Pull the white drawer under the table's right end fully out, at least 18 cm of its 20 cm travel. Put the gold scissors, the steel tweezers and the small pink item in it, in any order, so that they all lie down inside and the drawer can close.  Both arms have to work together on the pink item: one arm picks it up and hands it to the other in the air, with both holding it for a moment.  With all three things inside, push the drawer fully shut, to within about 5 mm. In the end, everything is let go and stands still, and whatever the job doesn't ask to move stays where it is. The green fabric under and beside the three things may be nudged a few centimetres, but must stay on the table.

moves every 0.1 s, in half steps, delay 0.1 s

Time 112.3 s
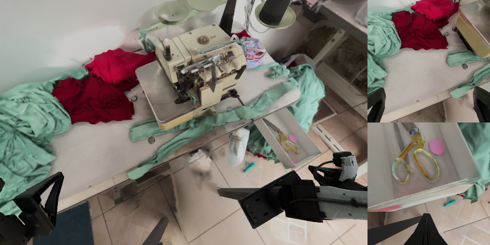C568 R613648267477574563597515518000 L433571253493565576599499510098

R507498504505502497500
R499498502
R495496503
R494496501
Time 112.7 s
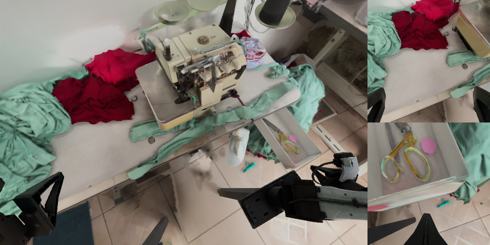C568 R614649267480574564598511518000 L433571253493565576599499510098

R492498502
R492498500
R492498500
R492498500
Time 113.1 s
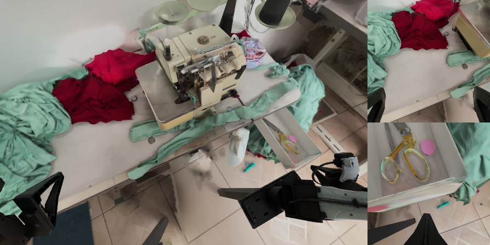C568 R614649267480574565598512517000 L433571253493565576599499510098

R494498501
R496500501
hold
hold
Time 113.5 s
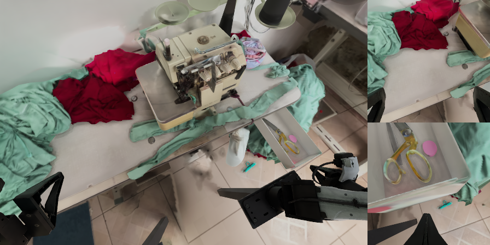C568 R614648267479573565598513517000 L433571253493565576599499510098

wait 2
R496506509500496500500
R490514517502494500500
R485516531501490496500
R484518541501486489500
R481512563503484481500
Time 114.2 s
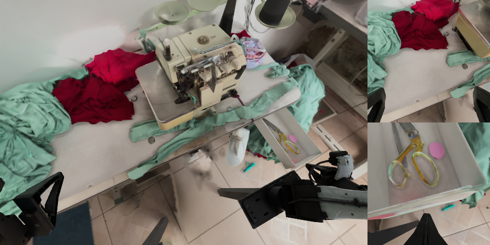C568 R610650270474572564596514523000 L433571253493565576599499510098

R481506579506484476500
R471498606514482474500
R472490627521482476500
R471486641527484483500
